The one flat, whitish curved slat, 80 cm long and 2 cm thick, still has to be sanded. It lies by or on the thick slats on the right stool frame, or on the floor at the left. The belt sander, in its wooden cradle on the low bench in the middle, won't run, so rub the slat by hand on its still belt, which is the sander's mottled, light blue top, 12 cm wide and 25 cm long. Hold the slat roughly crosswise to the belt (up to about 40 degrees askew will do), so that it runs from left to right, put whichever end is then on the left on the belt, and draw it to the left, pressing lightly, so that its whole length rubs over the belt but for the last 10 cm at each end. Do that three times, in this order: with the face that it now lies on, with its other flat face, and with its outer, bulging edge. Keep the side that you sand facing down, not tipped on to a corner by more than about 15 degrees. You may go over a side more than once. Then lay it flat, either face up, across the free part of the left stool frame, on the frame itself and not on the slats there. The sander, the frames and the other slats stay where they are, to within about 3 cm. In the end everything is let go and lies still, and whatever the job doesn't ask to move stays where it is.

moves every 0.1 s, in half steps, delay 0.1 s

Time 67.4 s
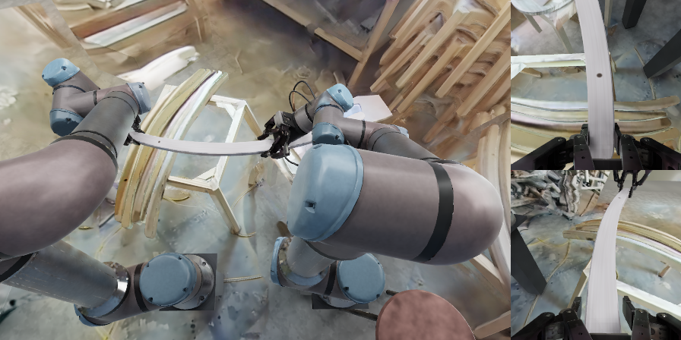C566 R503708367434575493483494598058 L400706375523597497471504404035

R497502501500500500460
R497500501500500500460
R499500502500500500460
R500498500500500500460
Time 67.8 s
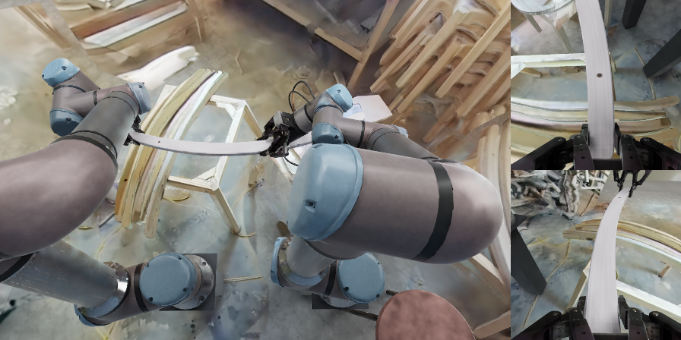C566 R503708367434575493483494598047 L400706375523597497471504404035

R500498500500500500460
R500498500500500500460 L500500500500500500529
L500498500500500500529
L496494503500500500529
